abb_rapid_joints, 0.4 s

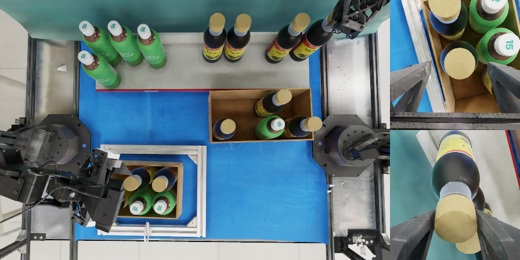R joints -62 -4 -5 1 99 140, 291 -308 314, 1 1 -100, -93 38 0, 35. L joints -19 -29 26 1 65 -4, -95 181 286, -14 -45 -88, -96 26 2, 54. Camera 3 2 870, 6 2 -100, 0 -100 -2
T_ROB_R: MoveAbsJ [-61.7,-4.3,-5.5,0.7,99.3,140.4], vmax, fine, tool0;
T_ROB_R: g_MoveTo 34.8;
T_ROB_L: MoveAbsJ [-19.2,-29.4,26.4,0.7,64.8,-3.8], vmax, fine, tool0;
T_ROB_L: g_MoveTo 53.9;

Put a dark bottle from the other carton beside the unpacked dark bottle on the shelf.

T_ROB_R: MoveAbsJ [-62.5,-4.0,-2.5,0.9,96.5,141.7], vmax, fine, tool0;
T_ROB_R: g_MoveTo 0.0;
T_ROB_L: MoveAbsJ [-20.3,-29.0,27.7,2.3,62.5,-5.0], vmax, fine, tool0;
T_ROB_L: g_MoveTo 54.5;
